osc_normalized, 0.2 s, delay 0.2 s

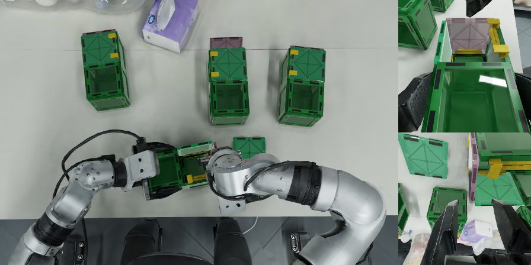R 258 -53 109, 36 10 -93, -26 97 0, 37. L 235 37 76, 21 -85 -48, -97 -24 0, 81. Camera 123 -20 860, 24 1 -97, 4 -100 0

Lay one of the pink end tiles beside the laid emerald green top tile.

[0.000, 0.002, -0.060, 0.010, 0.008, 0.005, 0.16, 0.000, 0.000, 0.000, 0.000, 0.000, 0.000, -0.55]
